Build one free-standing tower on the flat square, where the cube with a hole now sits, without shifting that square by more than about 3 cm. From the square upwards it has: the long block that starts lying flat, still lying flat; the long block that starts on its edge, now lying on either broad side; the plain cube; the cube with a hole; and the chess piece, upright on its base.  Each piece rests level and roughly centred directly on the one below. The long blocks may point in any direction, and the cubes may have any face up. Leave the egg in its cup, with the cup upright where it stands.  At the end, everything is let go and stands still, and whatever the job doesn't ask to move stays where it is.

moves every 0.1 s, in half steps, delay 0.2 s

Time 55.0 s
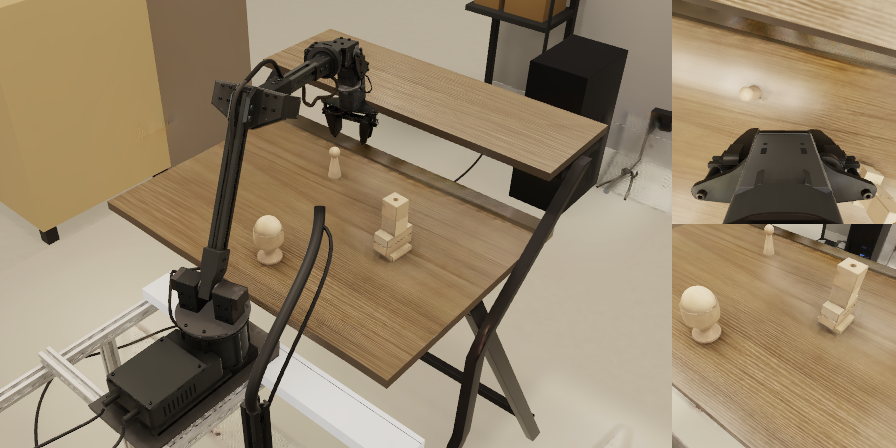C537 R505669544507598517409499542043

R477540537502492500500
R488530521
R493516507
R496506503
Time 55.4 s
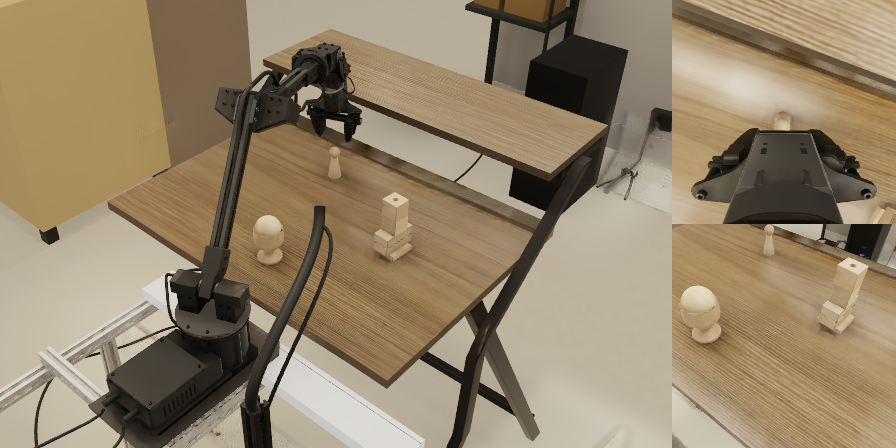C537 R501676553507598519407499536043

R496502503
R496500503
R496502503
R496502503
R496500503
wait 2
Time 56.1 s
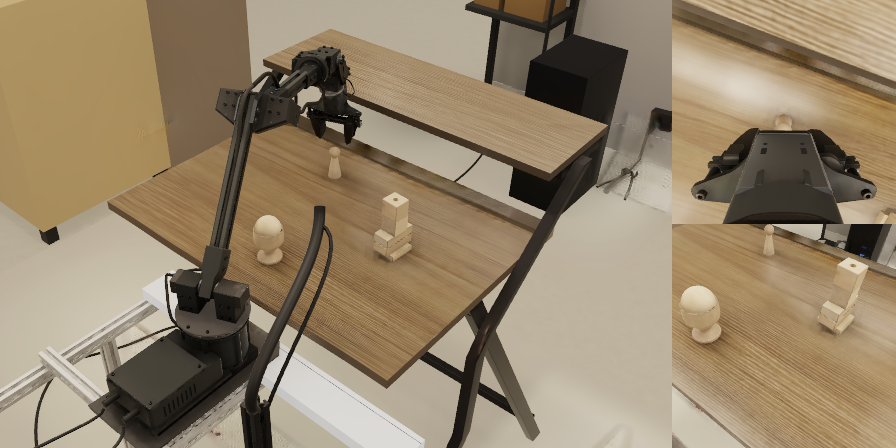C537 R500677553507598519407499536043

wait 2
R500518498500498498500
R499536496
R499546494
R500556492
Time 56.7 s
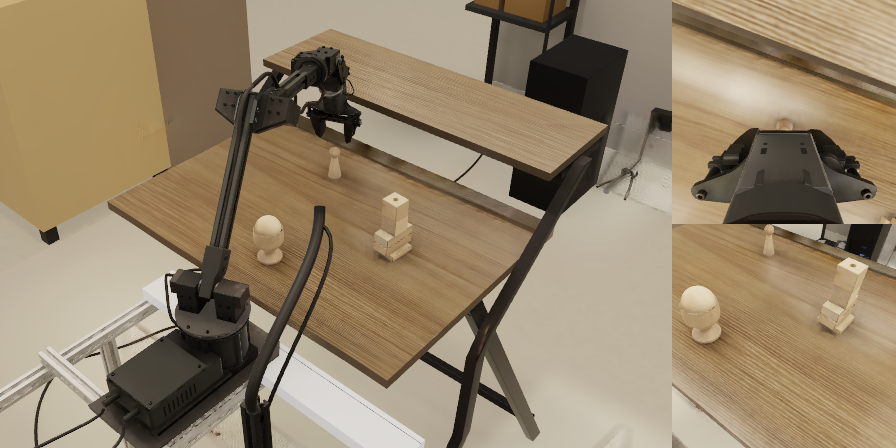C537 R501678554508597522406499535043

R501544494
R501530494
R502514498
R502504498
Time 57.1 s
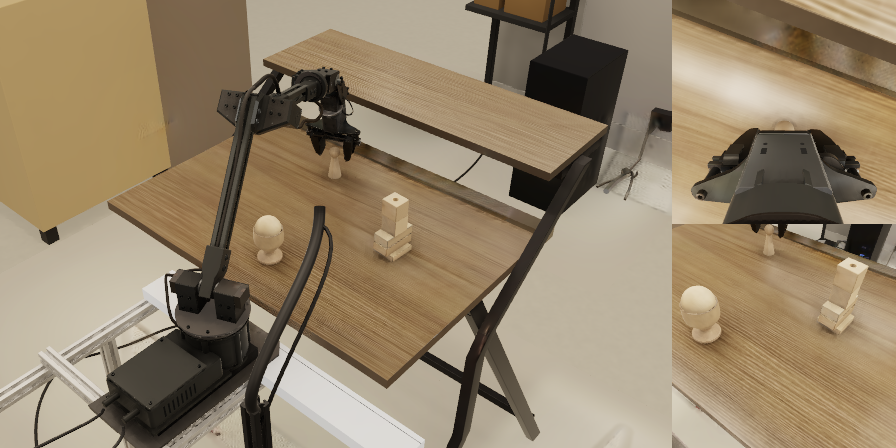C537 R500687553508597522407499536043

hold
hold
hold
R502502498498498498468
R502502498498500498468
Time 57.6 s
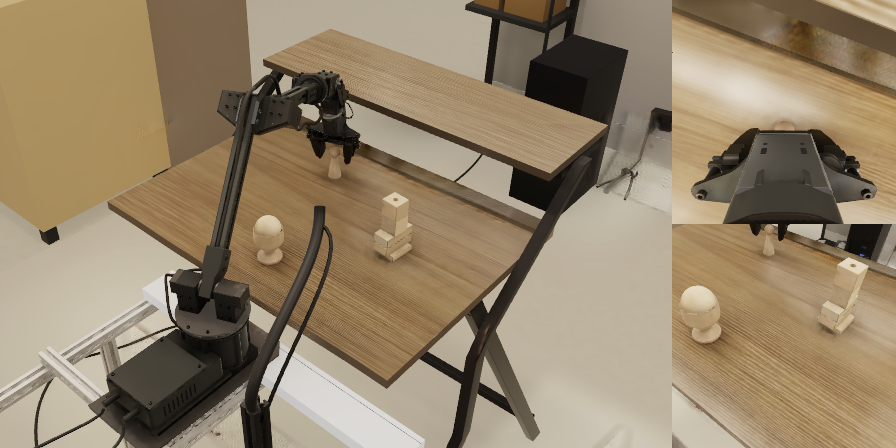C537 R500687553507597521407499536043

R500500498498500500481
R498500498498500500493
R500502500500500500493
R500500500500500500493
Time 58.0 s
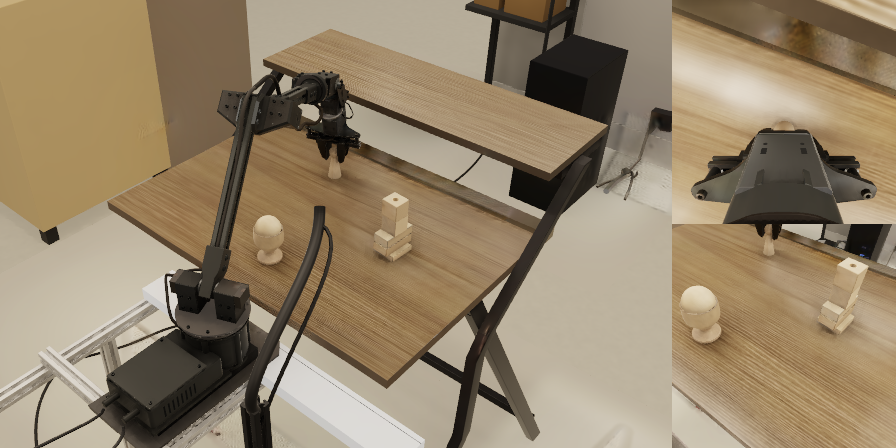C537 R500687553507597521407499536019

R498476500
R498452502
R502434489
R509416482
R524414448504498499490
R539416421506498499490
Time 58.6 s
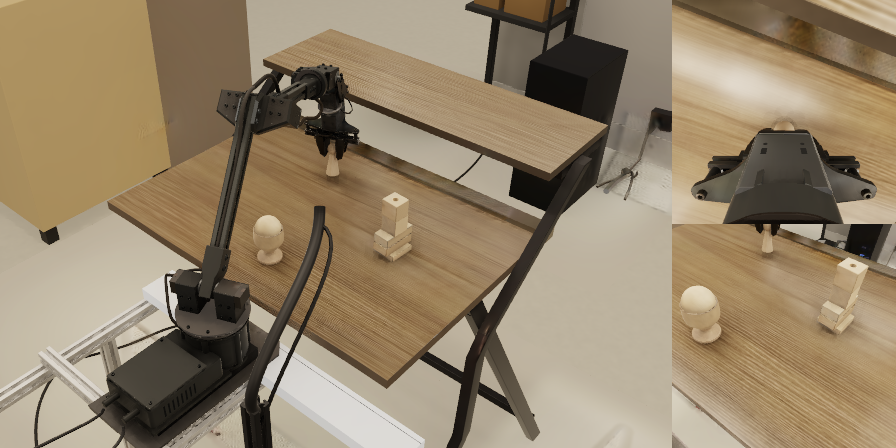C537 R499681551506598517406499535019

R555422395505500497490
R561428386504502499504
R559426384506502499500
R557428387506500499490
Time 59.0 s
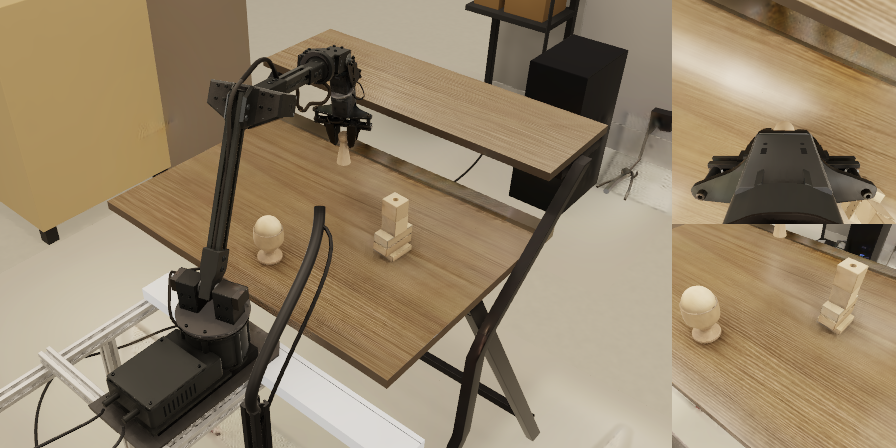C537 R507668534506598517405501531019

R555430387
R553436389504502499504
R546452403504500499500
R540466415504500497490
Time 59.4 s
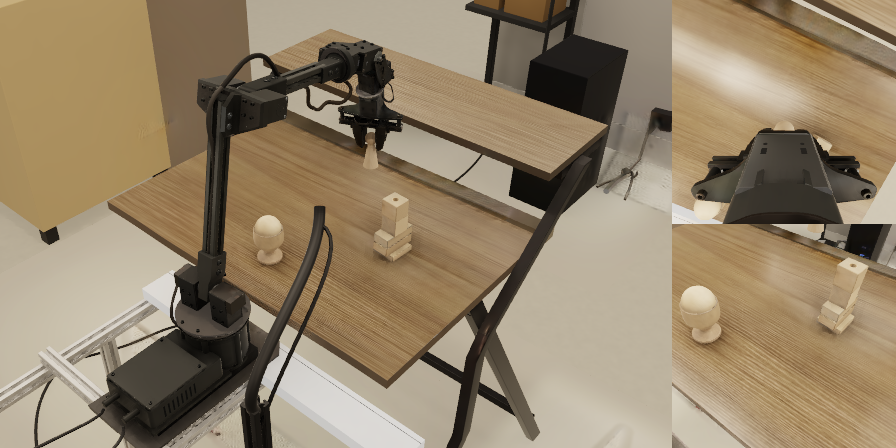C537 R517657514506598519404501528019

R529494433
R522512449502502500504
R513518471
R507514486504502499490
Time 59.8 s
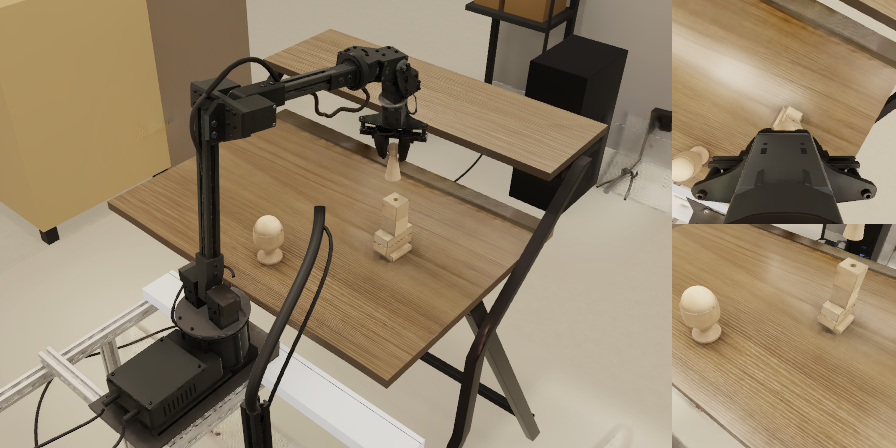C537 R523656500505598518404500526019

R503504495
R502498498502500498504
R502494500
R502494500504500497490
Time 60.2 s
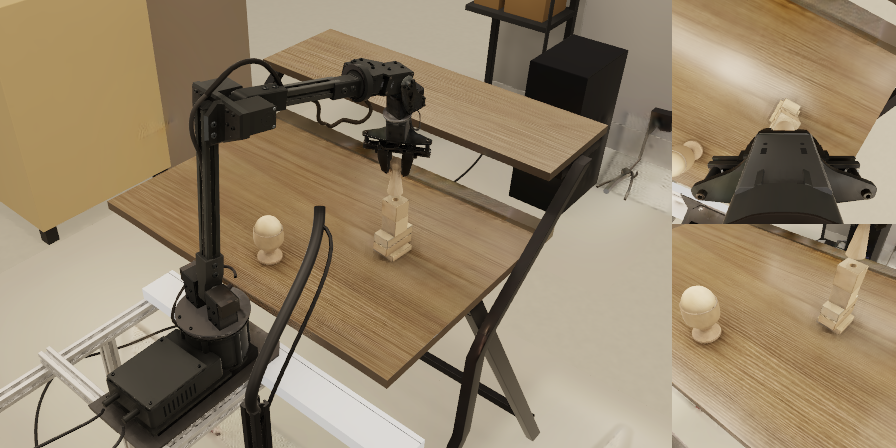C537 R524659499505598518404500527019

R504494497
R502494498502500498504
R500494498
R500494500502502500490
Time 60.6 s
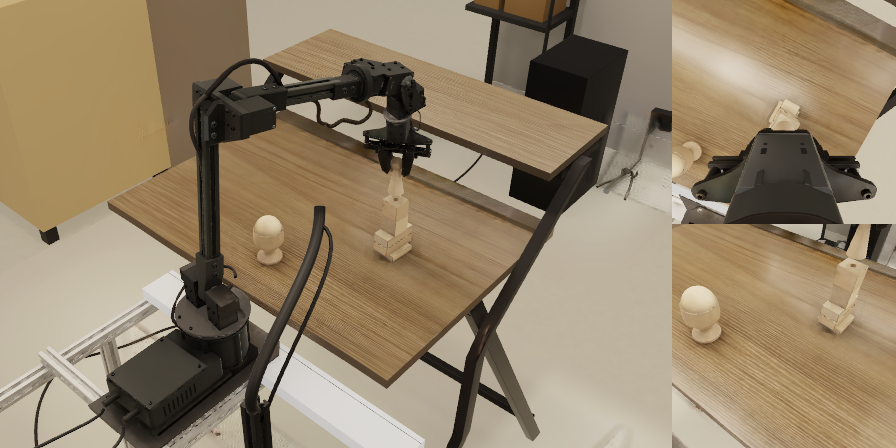C537 R524659499505598518404500527019

hold
R502498500500500500504
R500500500
R500500500500500500490
